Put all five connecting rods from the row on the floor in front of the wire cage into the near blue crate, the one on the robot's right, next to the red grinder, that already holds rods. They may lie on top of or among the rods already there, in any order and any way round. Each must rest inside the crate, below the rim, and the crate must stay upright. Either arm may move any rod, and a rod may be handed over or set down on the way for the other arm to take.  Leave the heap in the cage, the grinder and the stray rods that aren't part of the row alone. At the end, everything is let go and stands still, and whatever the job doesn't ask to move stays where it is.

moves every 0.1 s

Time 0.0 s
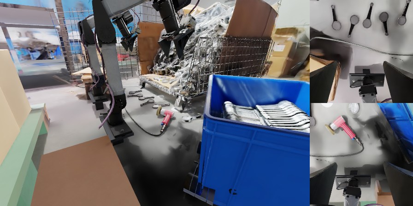C522 R520508414541588524553498415087 L451505528542587526553500415087

R499505506 L503506501
R498511511501501499500 L506513501501501499500
R495525526502503498500 L515530503501503498494
R489533537504505496500 L520541502502504496494
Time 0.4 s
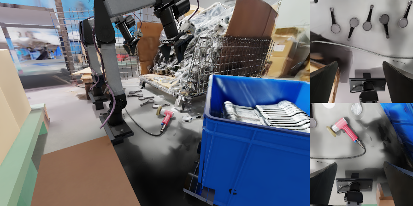C522 R521515421541588525554498416087 L455514531543586526551500414083

R483542548505508495500 L525554501503506495491
R482549551505511495500 L528563500503507495494
R483554553505513496500 L530568499502507495491
R485556552505514496500 L530570499502508496494
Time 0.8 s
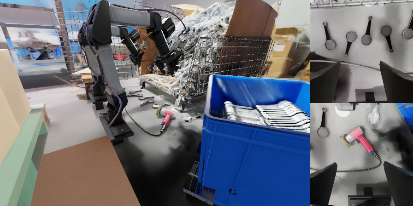C522 R516531439546584529554500416087 L465534533549583527547501412074

R486556552506515495500 L531570500501508495491
R488559553505515495500 L533574500501509496494
R489563552504515496500 L532579499500509498490
R490563552504515496500 L532579498500510498493
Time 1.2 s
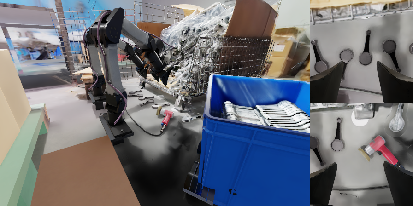C522 R511550460553579531547503412087 L477558536558577528541502409062

R490562552504515495500 L528574498500510498491
R490561552504515495500 L524570497500510498495
R492560547504514494500 L516559495500508500500
R494556543505514493500 L510550494499506501500
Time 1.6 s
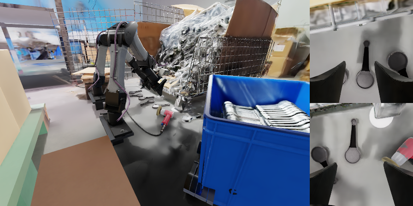C522 R505576481559576528539504408087 L487584538562574525535503406054

R499545533505511494500 L505533494499504501500
R502535526505508495500 L504522496499503500500
R507519519505506496500 L503510496499503499500
R506510514504505496500 L503505496499503499500
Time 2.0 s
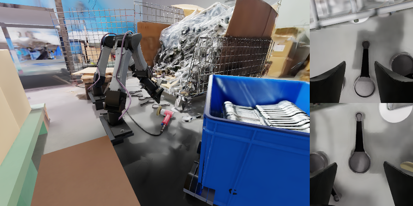C522 R504591486562574525533504406087 L487591537561575524534503406054

R505501512504503497500 L502502496499503499500
R505495511504502497500 L502502496
R504493511504502497500 L502502496
R504493510503502497500 L502502496
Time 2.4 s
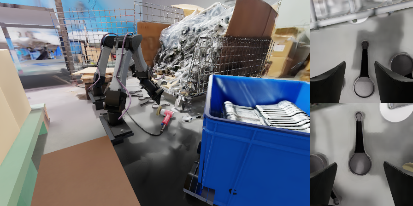C522 R504592486563574525532504405087 L487591537562575524533502406054

R504493510503502497500 L501502497
R504493510503501497500 L501501498
R503495508503501498500
R502498504
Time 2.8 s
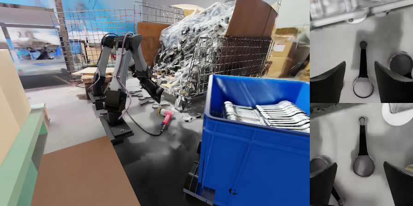C522 R505591489565572526531506405087 L488591536563575522532502405054

R501499502
hold
hold
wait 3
R497508503497498501500 L497509498499500502500
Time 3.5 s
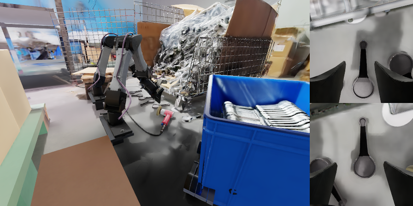C522 R505591489565571526531507405087 L488591536563575522531502405054

R494516505495496501500 L494517496498500505500
R493526499492496502500 L491525494496500507500
R493531490490497503500 L489528493496500507500
R496526488491498502500 L490522495497499506500
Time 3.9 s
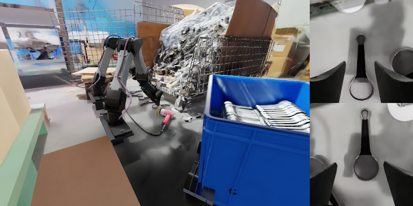C522 R503598489563574523532501405087 L485600534558579518531500405054

R497519490493498502500 L492516496498499505500
R498510494495498501500 L496507499
R498504496497498501500 L498503500
R499502497 L498501501
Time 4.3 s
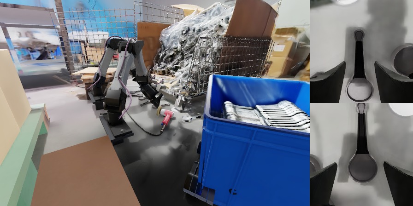C522 R503602488563575521532499405087 L484602533556581517531499405054

R499501497 L498500502
R499501497 L498501502
R498501497 L498501502
R499501497 L498501502
R499501498
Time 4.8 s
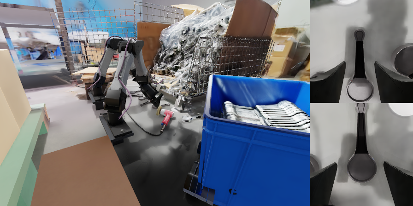C522 R503602488563575520533498406087 L484602533556581518531499405054

R499501498
hold
hold
hold
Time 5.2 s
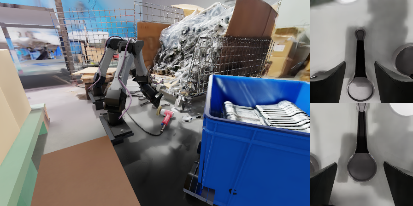C522 R502602488562576521534497406087 L483603534555582518532500405054

R500500499500501500460 L501499500500500500460
R500500499500501500460 L501499500500500499460
R500500499500501500460 L501499500500500499463
R500499500500501500460 L501499501500500499480
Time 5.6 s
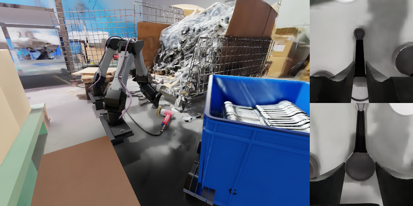C522 R502602487562576520534497406055 L483603533555582518532500405020

R501499500500501500460 L501499500500500499480
R501499500500501500460 L501499500500500499480
R502489504503500499490
R503478509506500498490
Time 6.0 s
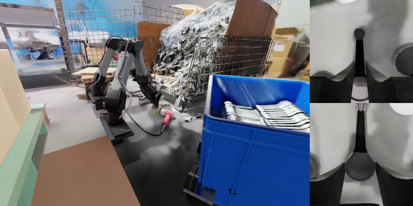C522 R502602487562576520534497406055 L483603534555582518532500405020

R503465507505500499490 L504490502501501497490
R503451506503500499490 L508480504503501495490
R509428499503503499490 L508468502502501496490
R515411494505505498490 L508456500501501498490
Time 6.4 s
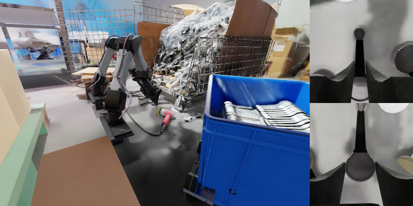C522 R501592482559579514534490407055 L482601533553583517532499405020

R523405482508510496490 L512445486501499498490
R530409471510514495490 L522438476502497496490
R531417460509516495490 L527448461503493494490
R532422455508517495490 L526462454504489493490
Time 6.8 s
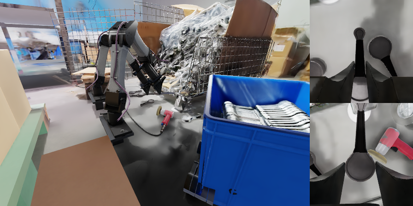C522 R507567469560580507522491403055 L486589520552584516531499405020

R531422454507517494490 L519476449503486495490
R532421454507516494490 L511486446502484497490
R532421453507516493490 L507489447502483497490
R531421451507516493490 L507489447502482497490
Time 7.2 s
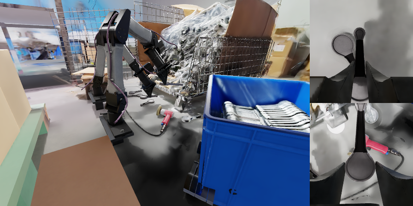C522 R516546452561579496504492400055 L490588499551584520537500407020

R533425449506516493490 L508494450502482495490
R536428447505516493490 L511499452502481493490
R542436445504514493490 L511514470501484491490
R545443443503513494490 L510528485501487490490
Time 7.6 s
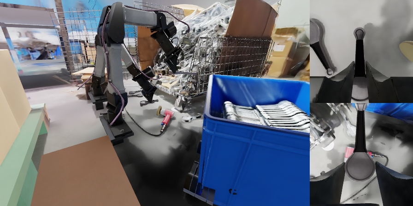C522 R528526433562577486483496402055 L493591481554581525545497411020

R550453443501509494490 L500531501501490496490
R555463445500505494490 L485534508503493505490
R561480448497502496490 L487523508503495505490
R565489451497501497490 L494512506503497502490
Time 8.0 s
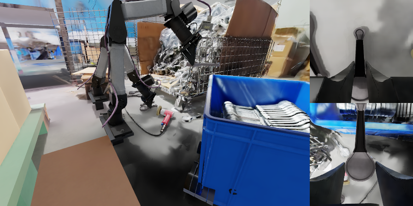C522 R547515413564574478469499405055 L491601481550582528551498414020

R568493453497500497490 L498504505503497501490
R570494454497500497490 L499501505503498500490
R570501455498501496490 L500500504502498500490
R570508457498502495490 L500499504
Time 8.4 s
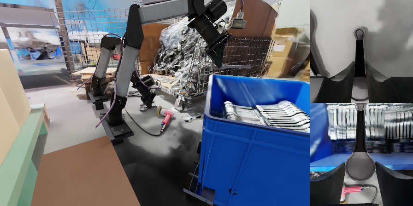C522 R570516397564572473463498407055 L490602482550582529551499414020

R555533468500500500490 L500499504
R542553480503498504490 L500499504
R525568493505497507490 L500499504
R514578500506497509490 L500499503
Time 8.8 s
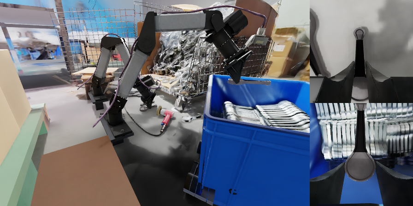C522 R584532390562574473461499408055 L490602482550581530552500415020

R507577502505497511490
R505570502505498510490
R503555501504499508490
R501544499503499507490
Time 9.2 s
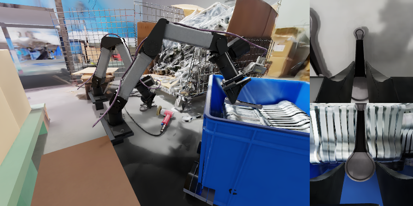C522 R585553391554581477463498407055 L490602483549581531552500415020

R501530499502499505490
R502523498501500503490
R501515498
R501511498
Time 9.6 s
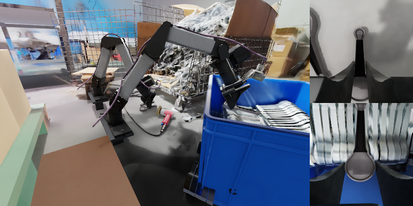C522 R585558391551583478464497407055 L490602483549581531552500415020

R500508498
R501508498
R501508498
R501508498
R500507498
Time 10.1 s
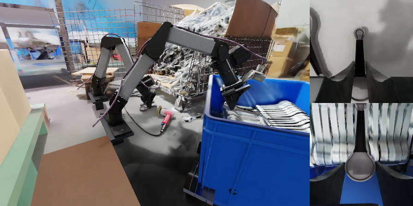C522 R586559391551583478464498407055 L490602483549581531552500415020

R500505498
R500503499
hold
hold
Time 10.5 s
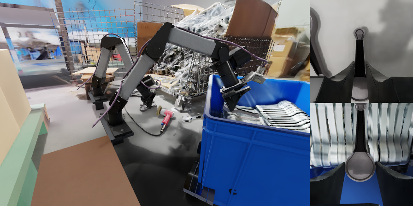C522 R586561390550583478463498407055 L490602483549581531552500415020

hold
R500499500500500500517 L501499499500500500522
R500499500500500500517 L501499499500500500522
R500499500500500500515 L501499500500500499519
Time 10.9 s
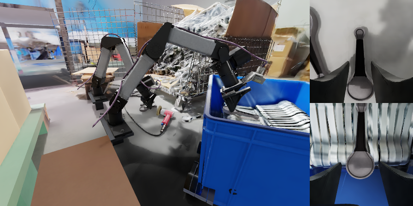C522 R586561390550584478463498407070 L490602483549582531552501415041

L502499500
hold
hold
hold
R501486500500500497500 L505490499500500497500
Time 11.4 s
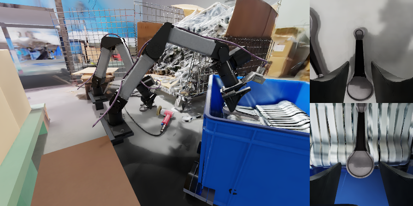C522 R586561390550584478463498407071 L490602483549581531552500415041

R501473500500500494500 L509482499499500494500
R499459500500500493500 L509467500499500495500
R497445500499500493500 L507453501500500495500
R495418500498500490500 L497446522500504497500
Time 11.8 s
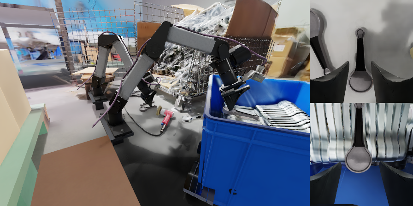C522 R583557390548585478463497407071 L490594483550581531552500415041

R496394500496500486500 L489446542500507498500
R483388509496499485500 L474465564501512502505
R469393517495498485500 L460488571502516506505
R450422534497494490494 L452506571502521511505
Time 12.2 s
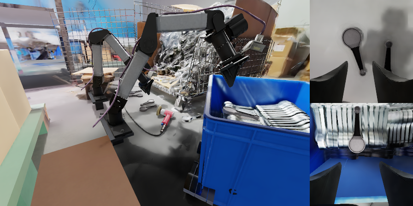C522 R577530392556580476465497407070 L483582507551580531552500414046

R439448546498492494494 L453509567501524511500
R428473549500492498492 L457505565501526509500
R426488549500493501500 L459503564500528507500
R427497549500494502494 L466503561501529505506
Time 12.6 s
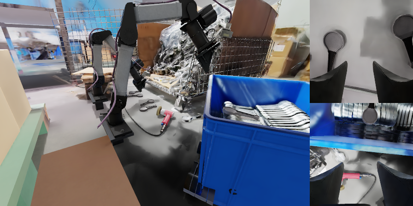C522 R555522410558580484477497403061 L466585532544587525541506409049

R429500549500495501500 L475504560502530504506
R432508550501496500494 L484514544501525502500
R436514549502496500495 L490523532501520499500
R441524549502492499500 L497523515499514498500
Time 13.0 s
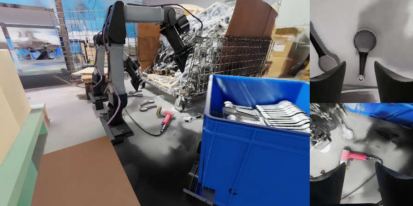C522 R532527429556582491489497401054 L458590548543588518525508403053

R446531550503487498500 L501519505499510498500
R454538550503484497500 L505509501499507497500
R458542549503483498500 L505503499499505497500
R461548547502483498500 L504502498498504497500
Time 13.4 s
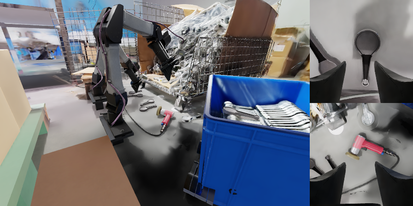C522 R517543449557582506510501400054 L458593549544588517520508402053

R462551547502483499500 L503501498498503497500
R462554547501483500500 L503502498498503497500
R463560547499482501500 L503502498498503498500
R462564546498481502500 L502502498498502498500
